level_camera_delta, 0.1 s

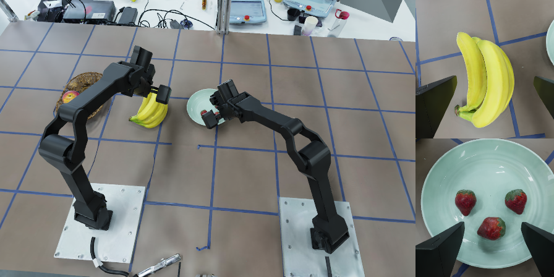R 48 799 554, -34 80 49, 82 0 57, 64. L -217 696 571, 4 87 48, 96 10 -27, 86. Camera 853, 1 88 47, 100 -1 0

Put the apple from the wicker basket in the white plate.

R503486497500500500501 L500500500500500500499
